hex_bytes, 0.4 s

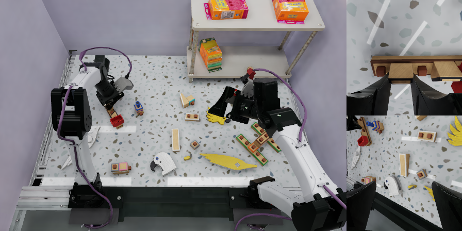R 174 734 428, -54 61 58, 80 59 12, 87. L -291 922 574, 15 98 9, 53 -1 -85, 31. Camera 961, 0 87 49, 100 -1 0

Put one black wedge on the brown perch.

8008008008008008000007BE8438CC73072F7E3FFF
